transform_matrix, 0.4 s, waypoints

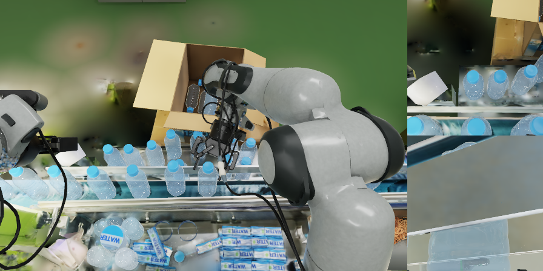R 388 -44 218, -78 37 -50, -44 -90 3, 80. L 349 296 507, 50 0 -87, -1 -100 0, 89. Camera 49 -30 1068, 49 -1 -87, -1 -100 0
right matrix: 0.439 -0.439 -0.784 0.388 -0.243 -0.898 0.367 -0.044 -0.865 0.029 -0.501 0.218; gripper: 0.080
left matrix: 0.868 -0.006 0.497 0.349 -0.006 -1.000 -0.002 0.296 0.497 -0.002 -0.868 0.507; gripper: 0.089

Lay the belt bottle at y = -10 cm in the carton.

right matrix: 0.447 -0.439 -0.780 0.383 -0.242 -0.898 0.367 -0.044 -0.861 0.025 -0.508 0.220; gripper: 0.019
